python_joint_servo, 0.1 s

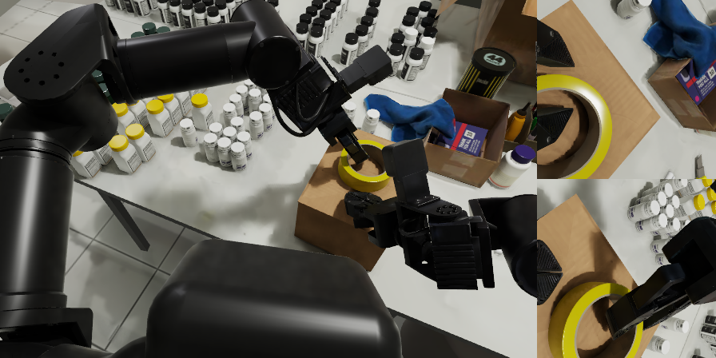R joints -76 -74 66 -145 -123 38 -51, 396 -101 172, 62 38 -68, 52 -85 0, 0. L joints 69 163 83 -82 111 56 7, 523 -104 174, 27 -49 -83, -87 -50 1, 41. Camera 25 -19 726, 57 12 -81, 20 -98 0
right.servo_j([-1.334, -1.292, 1.148, -2.536, -2.154, 0.666, -0.885])
right.gripper.move(0.000)
left.servo_j([1.202, 2.839, 1.456, -1.431, 1.933, 0.972, 0.121])
left.gripper.move(0.041)

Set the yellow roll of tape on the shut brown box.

right.servo_j([-1.335, -1.290, 1.150, -2.533, -2.166, 0.675, -0.886])
left.servo_j([1.200, 2.840, 1.457, -1.428, 1.932, 0.973, 0.119])
left.gripper.move(0.042)
